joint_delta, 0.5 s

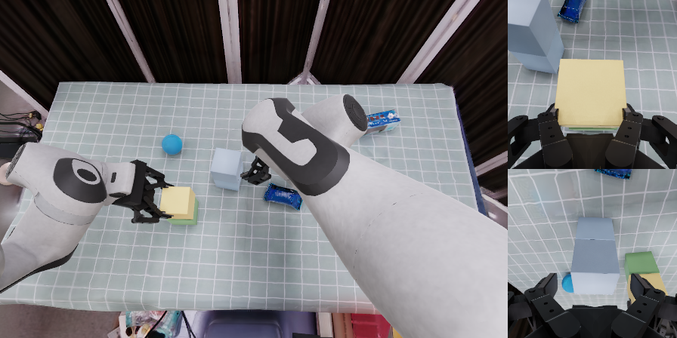R joints 17 11 3 -128 54 141 25, 520 21 168, 4 57 -82, -100 6 0, 85. L joints 3 -2 6 -151 -51 133 91, 403 213 122, 5 -57 -82, -100 -8 0, 58. Camera 236 -17 842, 36 3 -93, 9 -100 1

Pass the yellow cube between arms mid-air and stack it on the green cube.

R516540508518527528496500 L500498500499500500500460
